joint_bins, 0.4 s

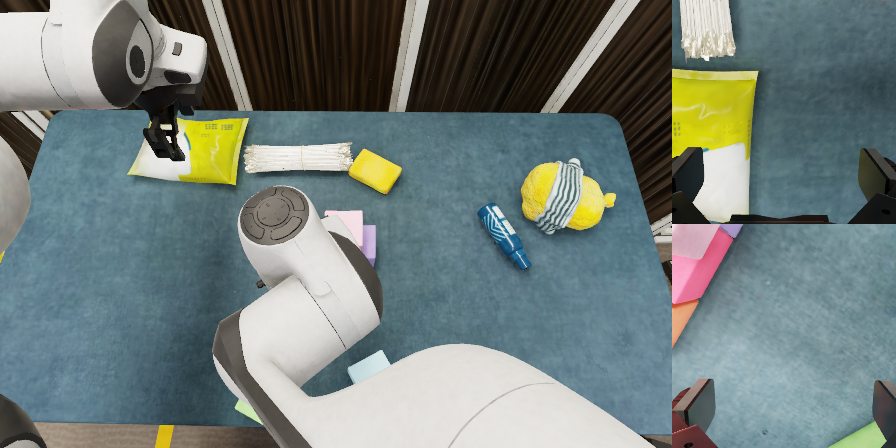R joints 24 1 11 -139 -1 139 50, 392 31 156, -1 -2 -100, -86 -52 2, 85. L joints -7 18 6 -99 -2 117 47, 645 237 261, 0 0 -100, -100 3 0, 85. Camera 225 -29 858, 39 1 -92, 0 -100 -1

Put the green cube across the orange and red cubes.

138 122 137 113 131 137 110 255 128 128 128 128 128 128 128 255
